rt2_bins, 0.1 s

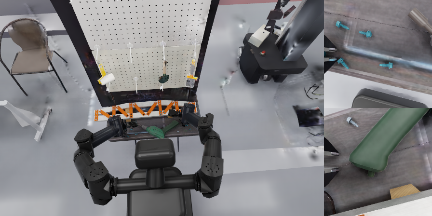R 519 -221 19, 1 3 -100, 97 -23 0, 19. L 454 247 16, 1 -3 -100, -98 -22 -1, 9. Camera -129 -26 1452, 49 -2 -87, -5 -100 -1

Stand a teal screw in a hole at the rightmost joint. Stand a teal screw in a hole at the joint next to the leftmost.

0 128 128 128 128 127 128 255 128 128 128 128 128 128 255
